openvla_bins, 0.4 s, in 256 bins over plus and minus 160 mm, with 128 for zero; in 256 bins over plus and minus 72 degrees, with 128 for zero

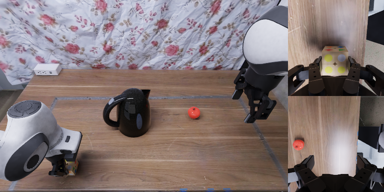R 292 37 500, -1 71 70, 0 70 -71, 85. L -290 258 634, -2 70 71, 0 71 -70, 46. Camera 688, 2 -70 -72

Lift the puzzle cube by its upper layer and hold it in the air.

120 127 128 128 125 131 255 130 122 121 128 129 127 19
